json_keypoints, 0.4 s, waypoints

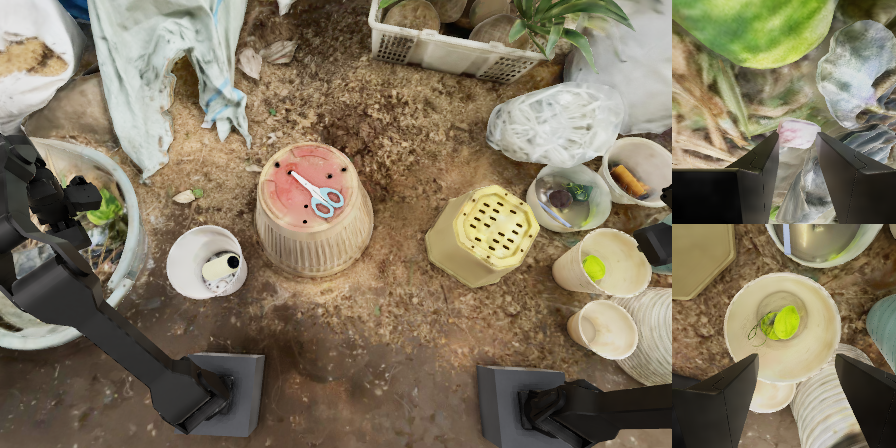R 301 -490 249, 2 -2 -100, 32 -95 2, 53. L 310 690 115, -25 31 -91, -77 -64 -1, 24. Camera 118 83 824, 32 1 -95, 5 -100 0
{"right": {"points": [298.6, -488.2, 368.6, 289.4, -455.7, 247.8, 312.7, -525.0, 249.5]}, "left": {"points": [340.9, 652.2, 224.3, 293.2, 675.7, 114.4, 327.3, 704.1, 114.7]}}

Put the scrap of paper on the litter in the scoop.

{"right": {"points": [298.7, -488.3, 368.6, 289.3, -455.5, 247.8, 312.7, -525.1, 249.4]}, "left": {"points": [339.6, 652.2, 214.9, 286.9, 671.1, 104.9, 331.1, 708.2, 105.2]}}
